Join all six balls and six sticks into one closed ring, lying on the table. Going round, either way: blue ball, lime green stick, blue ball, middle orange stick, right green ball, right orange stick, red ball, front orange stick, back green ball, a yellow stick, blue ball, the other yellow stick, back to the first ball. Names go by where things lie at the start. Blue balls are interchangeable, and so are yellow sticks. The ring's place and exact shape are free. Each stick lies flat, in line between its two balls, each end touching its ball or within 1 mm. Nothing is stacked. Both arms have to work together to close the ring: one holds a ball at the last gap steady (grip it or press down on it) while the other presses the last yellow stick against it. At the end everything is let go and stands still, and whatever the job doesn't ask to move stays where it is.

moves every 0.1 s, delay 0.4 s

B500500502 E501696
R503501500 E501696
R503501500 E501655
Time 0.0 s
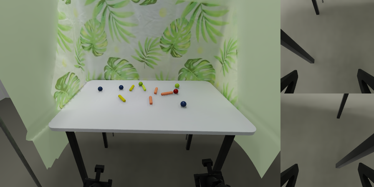C528 R583685367504561579599488504089e579657215 L443692362492565576599513499089e451657212 E500535

R502500500 E501580
E501520
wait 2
R500495486499502502469 L503494487500499498469
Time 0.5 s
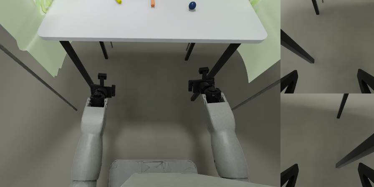C563 R585677364504561579599488504089e582649212 L445684358492565576599513500089e454649208 E500563

R499491472498504504469 L506489474500497496469
R499489462498505505482 L509488464500496495482
R495490462497505506500 L512489464499497494500
R495487463497505506500 L512486466498497494500
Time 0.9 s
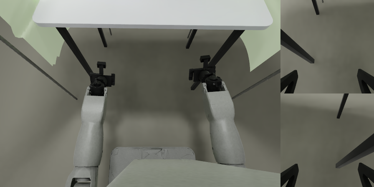C567 R585675363504562579599488504077e581648210 L445682358492565576599513500077e455648206 E500566

R496483466498505506500 L509480470499497494500
R495469469499504505500 L509467475500497495500
R493458471499503504500 L512456478500497495500
R491447481e593488494 L511448486501498497500
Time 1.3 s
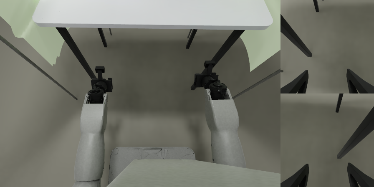C567 R585670348505565576600495497058e576647200 L448677345493566575600505504058e460647196 E500566

R492445489e621483509 L510445493e417492503
R495450494497499499500e637478523 L506455498500499500500e387488513
R497447493496500498500e628475531 L502461497497500502500e374483521
R494444492495500498500e617473537 L500458496496500503500e380480528
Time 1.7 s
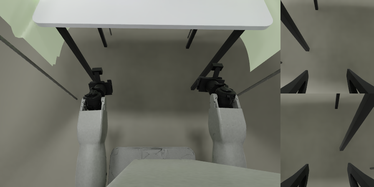C567 R583656338505565576600502492058e576646193 L452661336494567574600499509058e461646190 E500566

R491445491494499499500e605472541 L503453496495500502500e391478534
R492447491493500498500e592472544 L506452495494500501500e402477538
R494447491493500498500e572466539 L504451494494500502500e422470534
R494449493493500498500e546464530 L504450495494500502500e441463530
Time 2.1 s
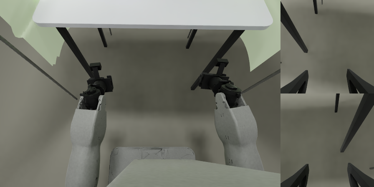C567 R582647338506565576600502491058e595644195 L453652337494566575599498511058e448645192 E500566

R495451496495500498500e525462519 L504451496495500502500e461459523
R497457501500499499500 L502455500e480462516
R497475500498501499500 L500473502
R496479499496501500500 L503478500499500500500
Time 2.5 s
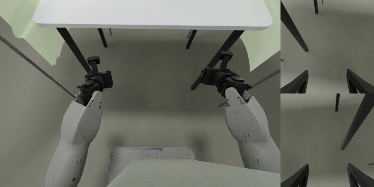C567 R579635336506570571599502489058e611638203 L456642335494570571599497512058e430640198 E500566

R496476499498500501500 L502475498497499501500
R497479499497501500500 L500478499e490464502
R496477499497502500500 L504477500e489463504
R495475499499501501500 L501473500498500500500
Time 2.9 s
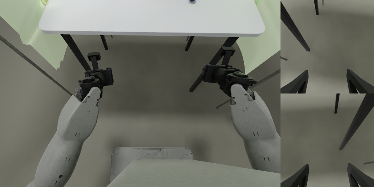C567 R574636337507570571599501490058e611640207 L453643336494571570599498511058e418640204 E500566

R496480499497501500500 L497476501
R497478499496501499500 L504476501
R497475499499500501500 L504474499498499499500
R497478499497501500500 L501479499
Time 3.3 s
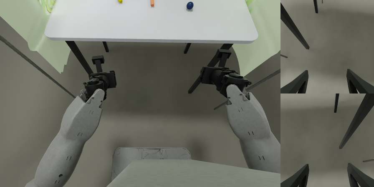C568 R578636334507571570599502488058e613638204 L458643333491573568599500513058e421637202 E500566

R497477500496502499500 L504478500
R495473500499501501500 L504475499498500500500
R497479499497501500500 L501479499
R497477499496502499500 L502477500498499500500
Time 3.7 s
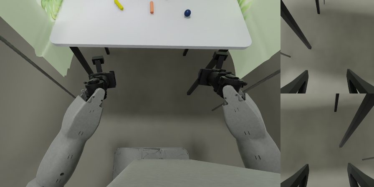C566 R574639338507573568599501489058e609638208 L456645337491574567599498515058e420637205 E500566

R497475499499501500500 L503474500
R496479499497501500500 L503478500
R497478499498500500500 L504476500499499499500e506470500
R498483500497501500500 L501484500e502468498
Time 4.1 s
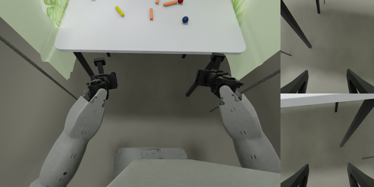C568 R572644332508574567599501486058e604640200 L456651331491575565599499514058e419639200 E500566

R498478500497502500500 L502478500498499500500
R496475499499501501500 L502474500
R496479499497501500500 L502478500
R497477499497501499500 L504477500499499499500
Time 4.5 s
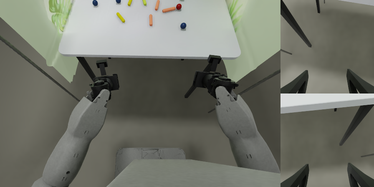C567 R572647334508576565599501486058e604641203 L458653333491576564599499516058e423639201 E500566

R496473499499500500500 L503474499
R497479499497501500500 L502478500
R497478499497501500500 L504477500498500500500
R496475499 L503474499497499500500
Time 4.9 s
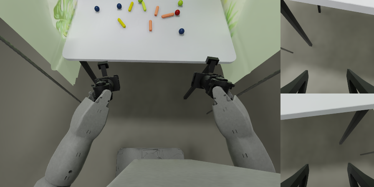C566 R573651339509577563599502484058e602642207 L461657339491577563599499515058e424640208 E500566

R497479499497501500500 L502477500
R497477499497501500500 L505476501
R496473499499501500500 L504474499498500500500
R497479500498501499500 L500479499
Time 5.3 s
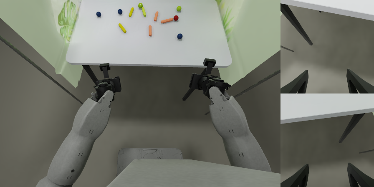C567 R569655335509579561599502483058e597643203 L458661334490579560599500516058e423640203 E500566

R496478499496501500500 L502477500499499500500
R496475499498500501500 L503474500498499499500
R498478500497501500500 L503478500
R496477500497501500500 L505477500499499499500
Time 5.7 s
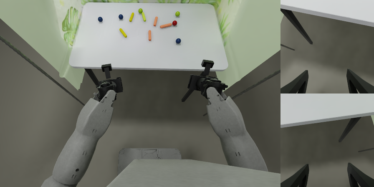C567 R568655335510579560599501483058e596642203 L459662334490580559598499518058e427640202 E500566

R495472499497502500500 L502473500498499500500
R495469499500501501500 L503468500
R497477500497501500500 L505476501
R497477499496501500500 L503476501499499500500e511470500
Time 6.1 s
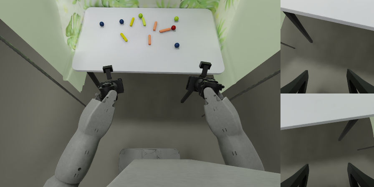C567 R569662336510581558598501481058e595645204 L463668336491581558598498518058e430644205 E500566

R497474500499501500500 L502474500498499500500e514470500
R497478499497501500500 L503478500
R496477499496501500500 L504477500499499500500
R496473500499500500500 L503474499498499500500
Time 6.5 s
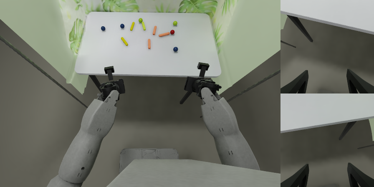C567 R567665335510582556598502480058e591645203 L462671335490582556598499519058e432644204 E500566

R496478500497501500500 L502478500
R496477500496501500500 L504477500498499499500
R496475499498501500500 L503473500
R497477500497501499500 L503477501
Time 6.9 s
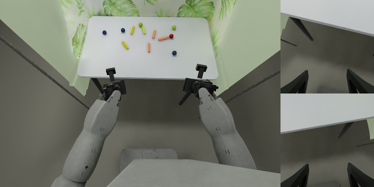C567 R569667335510583555598501480058e592645204 L466673335489584554598500520058e438644204 E500566

R496476500496501500500 L505476501499499499500
R496473500499501501500 L503473500
R497478500497501500500 L502477500
R496477500496501500500 L504476501498500500500
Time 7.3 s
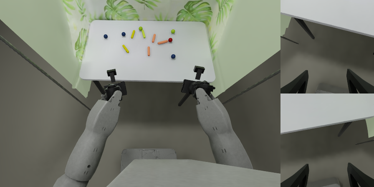C568 R563669333509584553598501481058e588644202 L462674330488585552597499524058e438643199 E500566

R497474500499501500500 L503473500497499500500e513469502
R498477500497501499500 L503477501e510468500
R496476500497501500500 L506476501
R498482500 L503480499
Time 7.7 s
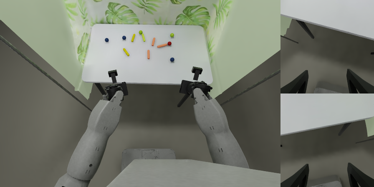C567 R563678333511586550597501477058e584650202 L465684333489586550598499522058e438649203 E500566

R499487501 L499481501499499501500
R500494501 L499486501e517497499
R501496501e501498501 L502488500e523502498
R500496501e501502500 L504489499e520505497
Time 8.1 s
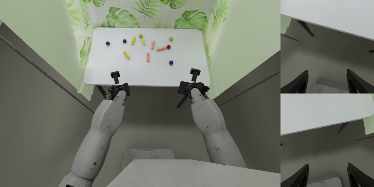C567 R563676335511587549597501476058e583646204 L468681335490587549597499523058e442645206 E500566

R499497501e501504500 L506492498499500498500e510505497
Re500496501 L503494498e506496499
Re500496501 L501495500e503497500
L501497499
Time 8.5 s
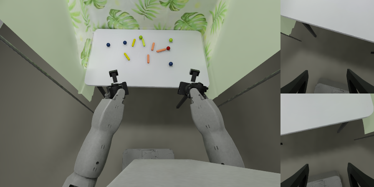C567 R564680332512587548597500475058e582647202 L467681334488587548597500524058e446647204 E500566

L501498499
L501498499
L501498499
hold
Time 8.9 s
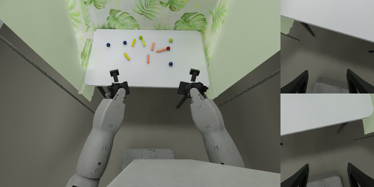C567 R564679333512587548597500475058e582647203 L468680334489587548597499523058e448647204 E500566

hold
hold
hold
L499498501
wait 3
B505500500
B510500500
B515500500
B518500500
B520500500
B520500500
B520500500
B520500500
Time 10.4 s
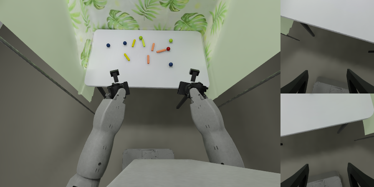C567 R561684337511587548597500477058e582651207 L466684337489587547597499525058e448651206 E500566

B520500500
B520500500
B520500500
B520500500
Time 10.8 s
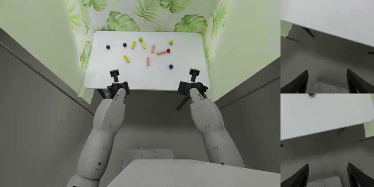C567 R566682335511587548597500476058e585650205 L471683335489587548597499524058e452650205 E500566

B520500500
B520500500
B520500500
B520500500
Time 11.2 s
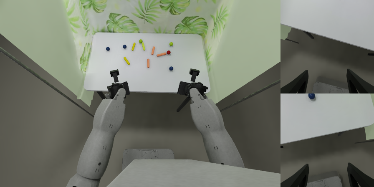C567 R566680333511587548597500476058e585648203 L471681333489587548597499524058e451648203 E500566

B520499500
B520499500
B520500500
B520500500
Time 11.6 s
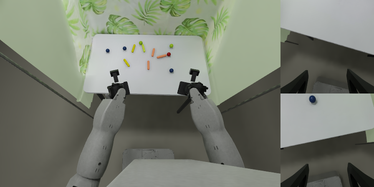C567 R563681334512587548597500474058e580649203 L468682335490587548597499522058e446649206 E500566

B520500500
B520500500
B520499500
B520499500
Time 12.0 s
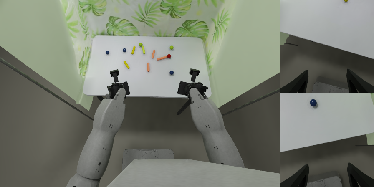C567 R563681336512587548597500475058e582649206 L468682337489587548597499523058e448649207 E500566

B520499500
B521499500
B521499500
B521499500
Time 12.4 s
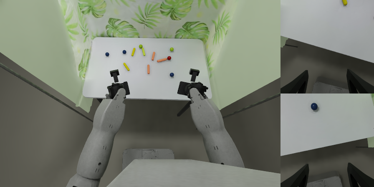C566 R566682338512587548597500475058e585649207 L471682338489587548597499523058e451650209 E500566

B520499500
B520499500
B520499500
B520499500
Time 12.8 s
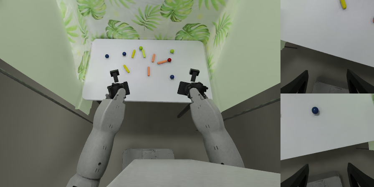C567 R561680337511587548597500477058e581648207 L466681336489587547597499525058e448648206 E500566

B520499500
B520499500
B520499500
B520499500
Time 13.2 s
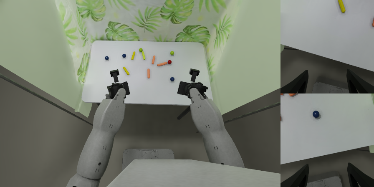C567 R561677336511587548597500477058e581645206 L466678335489587547597499525058e447645205 E500566

B520499500
B520499500
B520499500
B520499500
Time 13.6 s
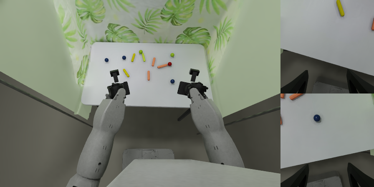C567 R563680336511587548597500477058e583647206 L468680336489587547597499524058e449647205 E500566

B520499500
B520499500
B520499500
B520499500
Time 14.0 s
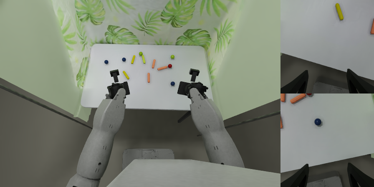C567 R564683335511587548597500476058e583650205 L469683335489587547597499524058e450651205 E500566

B520499500
B520499500
B520499500
B520499500
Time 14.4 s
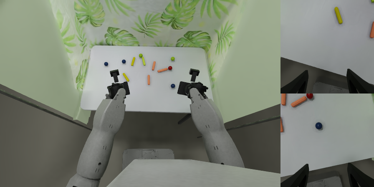C566 R561679337511587548597500477058e581647207 L466680337489587547597499524058e448647207 E500566

B520499500
B520499500
B520499500
B520499500
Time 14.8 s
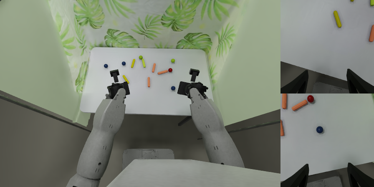C567 R566679335512587548597500476058e585647205 L471680335489587548597499524058e451647205 E500566

B520499500
B520499500
B521499500
B521499500
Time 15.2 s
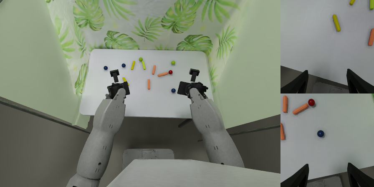C567 R562681335512587548597500476058e581648205 L467681335489587548597499524058e447648205 E500566

B521499500
B520499500
B520499500
B520499500
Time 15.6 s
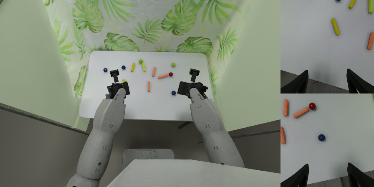C568 R568681336511587548597500476058e587649206 L473682336489587547597499524058e454649206 E500566

B520499500
B520499500
B520499500
B520499500
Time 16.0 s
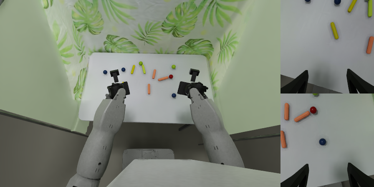C568 R559683335511587548597500476058e579651205 L464684335489587547597499524058e445651205 E500566

B520499500
B520499500
B520499500
B520499500
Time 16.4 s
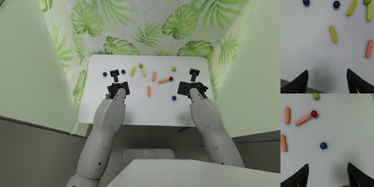C567 R563681335511587548597500476058e583648205 L468681335489587547597499524058e449648205 E500566

B520499500
B520499500
B520499500
B520499500
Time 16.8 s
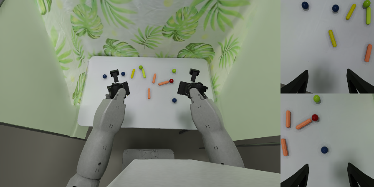C567 R563681338511587548597500477058e583648208 L468681337489587547597499525058e450648207 E500566

B520499500
B520499500
B520499500
B520499500
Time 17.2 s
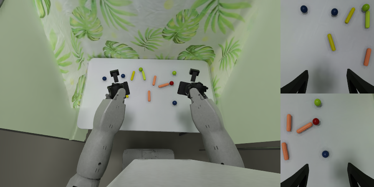C568 R563678331512587548597500475058e581646201 L468679332489587548597499523058e448646202 E500566

B520499500
B520499500
B520499500
B520499500
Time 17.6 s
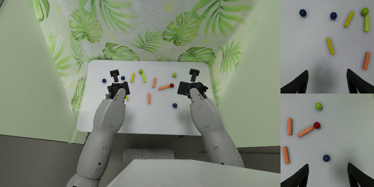C567 R562680336511587548597500477058e583648206 L467681335489587547597499525058e449648205 E500566

B520499500
L501498500 B520499500
B521499500
B521499500
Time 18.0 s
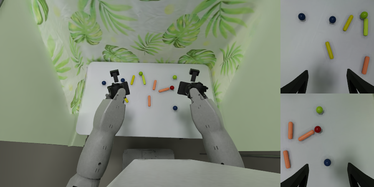C567 R560679338511587548597500477058e581647208 L465680337489587547597499525058e447647207 E500566

B521499500
B520499500
B520499500
B520499500
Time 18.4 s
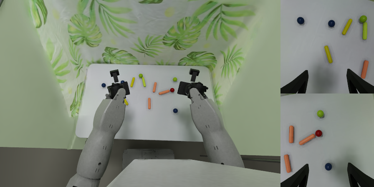C567 R564679336511587548597500477058e584647206 L469680336489587547597499525058e451647205 E500566

B520499500
B520499500
B520499500
B520499500
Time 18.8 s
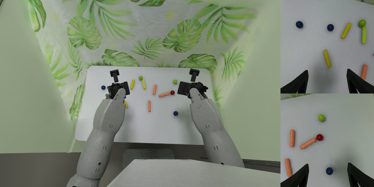C568 R566682329512587548597500475058e583650198 L471683330490587548597499523058e450650200 E500566

B520499500
B520499500
B520499500
B520499500
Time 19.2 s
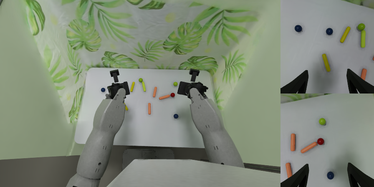C567 R566678338511587548597500477058e586646208 L471679337489587547597499525058e453646207 E500566

B515499500
B510499500
B506499500
hold
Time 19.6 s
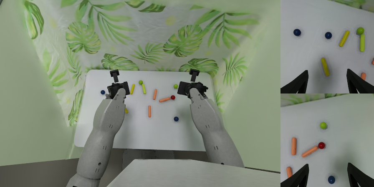C567 R560681334512587548597500475058e578649203 L464682334489587548597499523058e444649204 E500566

hold
hold
hold
hold
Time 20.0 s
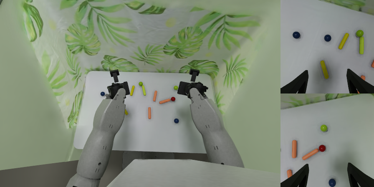C568 R565681330512587548597500476058e585648200 L470682331489587548597499524058e450649201 E500566

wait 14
R500511491501496500500
R500523482501492500500
R505532473500490498500
R511523481500495497500
R508520484501495498500
R501522482502492500500
R499527476502490500500e543483489
